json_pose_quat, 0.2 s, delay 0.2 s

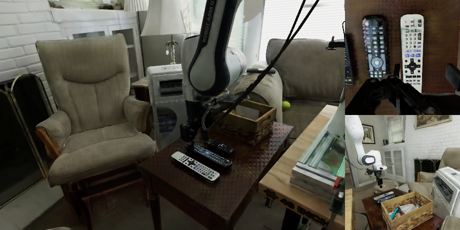R 363 246 129, -1 1 -100, -2 100 1, 68. Camera -20 682 523, 68 -59 -44, -68 -73 -7
{"arm": {"position": [0.363, 0.246, 0.129], "rotation": [0.005, 0.010, -1.000, -0.003], "gripper": 0.068}}

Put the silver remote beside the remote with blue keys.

{"arm": {"position": [0.362, 0.241, 0.129], "rotation": [0.000, 0.021, -1.000, 0.001], "gripper": 0.069}}
